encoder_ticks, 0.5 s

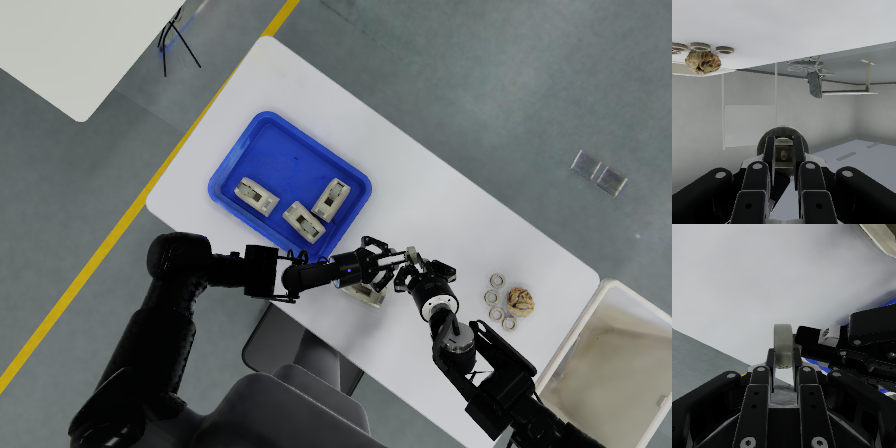R joints 73 -17 -18 90 105 -17 29, 362 -29 177, 36 36 -86, -71 70 0, 18. L joints -31 10 3 -67 131 31 18, 352 -6 148, 69 -68 -27, 70 71 -1, 16. Camera 306 148 1003, 3 2 -100, 56 -83 0
2876,1857,1843,3075,3241,1855,2379,18,1693,2157,2077,1289,3543,2404,2251,16

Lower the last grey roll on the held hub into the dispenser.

2875,1857,1842,3075,3242,1853,2380,0,1693,2146,2074,1309,3541,2411,2239,1
